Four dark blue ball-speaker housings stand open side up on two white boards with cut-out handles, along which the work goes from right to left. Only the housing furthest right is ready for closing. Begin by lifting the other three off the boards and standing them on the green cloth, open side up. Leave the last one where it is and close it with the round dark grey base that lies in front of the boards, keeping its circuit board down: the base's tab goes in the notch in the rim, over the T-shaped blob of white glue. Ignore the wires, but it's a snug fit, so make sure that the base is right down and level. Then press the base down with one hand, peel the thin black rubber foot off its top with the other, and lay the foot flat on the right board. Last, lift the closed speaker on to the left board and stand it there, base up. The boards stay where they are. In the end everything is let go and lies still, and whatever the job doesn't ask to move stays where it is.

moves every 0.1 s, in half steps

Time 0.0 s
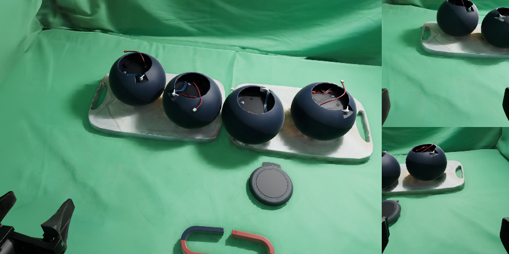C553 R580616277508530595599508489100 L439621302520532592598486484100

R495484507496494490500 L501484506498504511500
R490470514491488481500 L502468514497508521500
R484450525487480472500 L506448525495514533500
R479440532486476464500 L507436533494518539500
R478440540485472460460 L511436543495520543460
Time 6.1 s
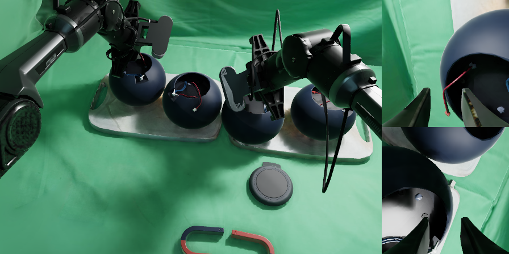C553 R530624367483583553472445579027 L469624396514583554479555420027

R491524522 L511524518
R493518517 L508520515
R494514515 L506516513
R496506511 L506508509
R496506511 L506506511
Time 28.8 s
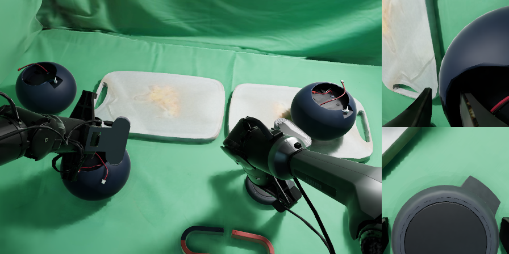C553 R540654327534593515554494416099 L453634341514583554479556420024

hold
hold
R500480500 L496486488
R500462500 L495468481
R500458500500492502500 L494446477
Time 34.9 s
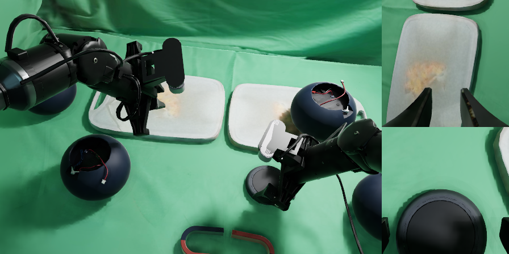C553 R538649327456587523546500589099 L485615351538582543512542410024

R497522494
R497522494
R497522494
R497524494
R497522494
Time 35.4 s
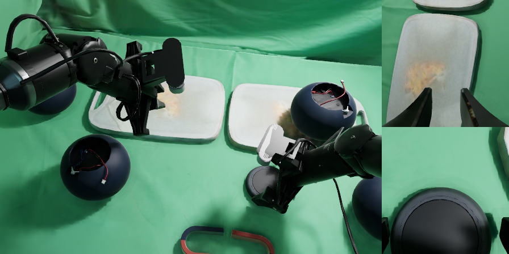C553 R537652327456587523546500589099 L485615351538582543512542410024

R499516494
R499512494
R499510494
R499510494
R499510494
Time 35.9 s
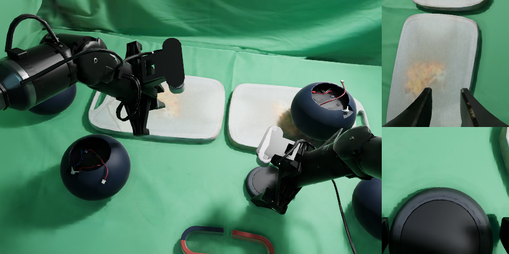C553 R537653327456587523546500589099 L485615351538582543512542410024

R499510494
R499508494
R499504496
hold
hold
hold
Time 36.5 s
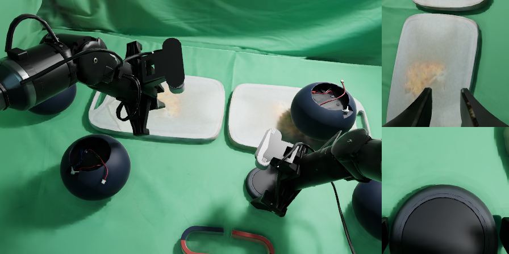C553 R537654326457587523546500589099 L485615351538582543512542410024

R500500500500500500487
R500500500500500500487
R500498500500500500493
R500498500500500500495
R500500500500500500495
R500498500500502500495
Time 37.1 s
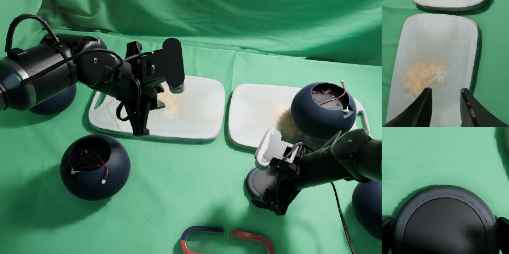C553 R537654326457587523546500589091 L485615351538582543512542410024

R500482500500500500505 L510502500499498496482
R500466500 L522502500497498494482
R503438506502504500500 L538504500496496488492
R504412512502506500500 L549502502495494485500
R504410514502506502500 L547502505495492485500
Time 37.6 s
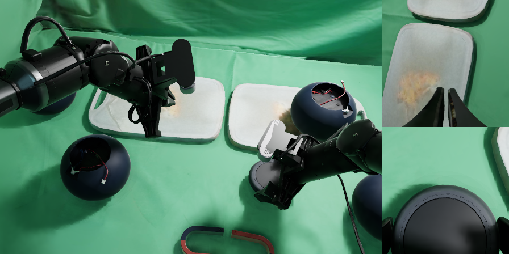C553 R538647327458588524549499587091 L491616350541582541516538409003

R514414522502516502500 L558500507495492483500
R525416528502524502500 L568502505493490479500
R527424532502526502500 L564502506493490479500
R534422537503530504500 L568502505493490479500
R539420540503534504500 L574502506492490477500
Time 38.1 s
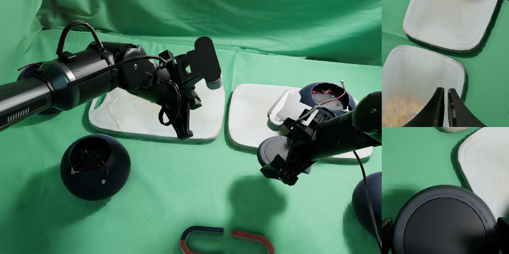C553 R541634333462587531562500579091 L504618350549579538525529408003

R536428537502530502500 L566500506495490479500
R541430542502532502500 L570500507495490479500
R546432545502536502500 L576500508492488477500
R541442540502532502500 L566500508495490479500
R550454547502532502500 L568500505493490479500
